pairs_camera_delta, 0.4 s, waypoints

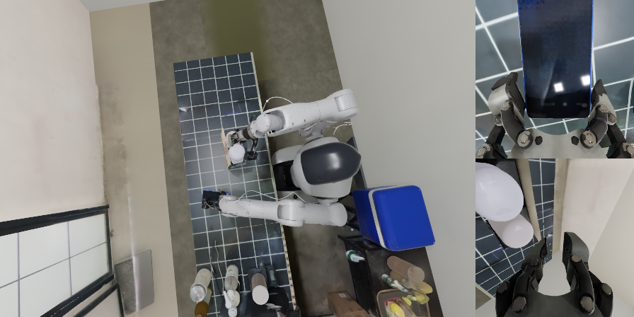R -31 -86 968, -66 25 71, -72 8 -69, 23. L -119 259 1226, -32 6 95, 10 -99 10, 101. Camera 1332, -1 -13 -99

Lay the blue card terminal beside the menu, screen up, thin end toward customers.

R: position x=+0 y=+0 z=+0 rotation rx=+0.0 ry=+0.0 rz=+0.0 grip=+1 | L: position x=-29 y=-36 z=+22 rotation rx=-1.0 ry=-1.2 rz=-9.3 grip=-41
